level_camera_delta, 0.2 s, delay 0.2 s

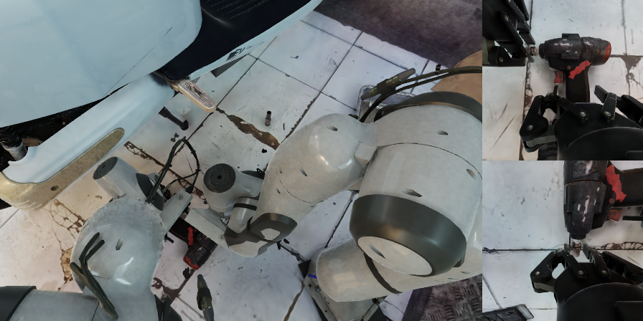R -44 926 218, 0 100 1, -82 0 57, 45. L -188 925 174, 36 90 -23, -55 0 -84, 89. Camera 963, 0 92 40, 100 0 0

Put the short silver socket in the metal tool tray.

R499503499500500501460 L499500500501499500460
